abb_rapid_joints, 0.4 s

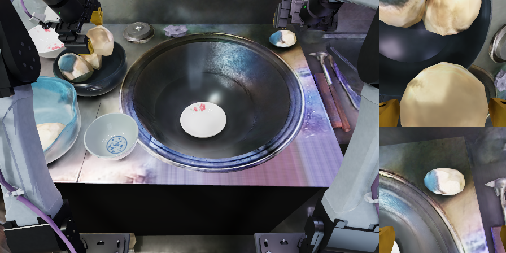R joints -7 120 98 -27 0 0, 554 -301 144, 65 -8 -75, -13 -99 0, 93. L joints 7 129 123 -68 13 -74, 501 256 148, 30 -18 -94, 93 -16 33, 74. Camera -64 0 544, 57 1 -82, 0 -100 -1
T_ROB_R: MoveAbsJ [-7.3,120.1,97.9,-26.7,0.1,0.0], vmax, fine, tool0;
T_ROB_R: g_MoveTo 92.8;
T_ROB_L: MoveAbsJ [7.0,128.7,122.7,-67.8,12.9,-73.7], vmax, fine, tool0;
T_ROB_L: g_MoveTo 74.5;

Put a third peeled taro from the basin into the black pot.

T_ROB_R: g_MoveTo 93.0;
T_ROB_L: MoveAbsJ [6.8,137.5,125.7,-68.0,13.0,-71.9], vmax, fine, tool0;
T_ROB_L: g_MoveTo 34.1;
